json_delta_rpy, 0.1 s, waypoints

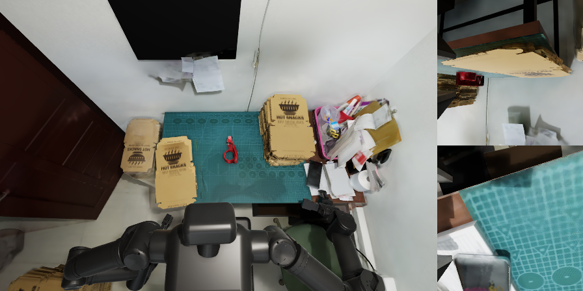R 199 -592 17, 45 -13 -88, 85 -24 47, 84. L 100 237 68, 91 -39 -13, 13 -4 99, 40. Camera 65 -36 1237, 36 1 -93, 0 -100 -1

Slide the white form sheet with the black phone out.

{"right": {"position": {"x": 1.4, "y": -0.5, "z": -4.9}, "rotation": {"roll": -0.1, "pitch": -0.2, "yaw": 0.6}}, "left": {"position": {"x": 0.8, "y": 0.0, "z": -0.9}, "rotation": {"roll": 0.0, "pitch": -0.1, "yaw": 0.0}}}
